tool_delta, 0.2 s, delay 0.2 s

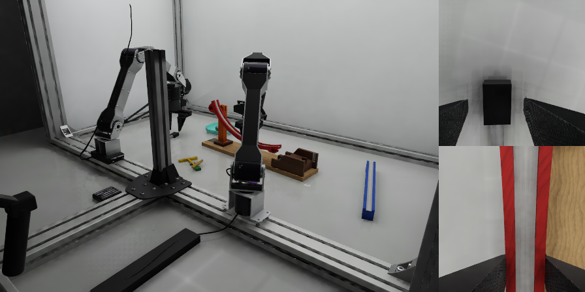R 105 423 1161, -16 98 11, 67 2 75, 28. L -202 464 1429, -2 100 0, 92 2 -39, 49. Camera 500, 0 36 93, 100 0 0

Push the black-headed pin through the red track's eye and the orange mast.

R500500500500500500472 L505501514499501501499
